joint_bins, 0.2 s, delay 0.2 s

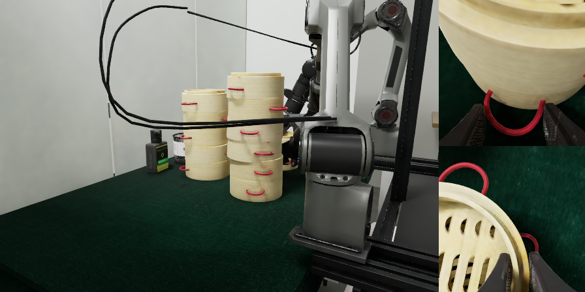R joints 13 86 -38 3 23 -10, 299 -229 96, 38 13 -91, 33 -94 1, 14. L joints -71 122 -56 -59 -26 36, 227 -108 32, 57 -46 -69, -64 -77 -2, 42. Camera -106 773 289, 53 -82 -22, -84 -54 0

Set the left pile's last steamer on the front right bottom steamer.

128 129 125 128 130 129 107 128 128 128 129 128 126 0
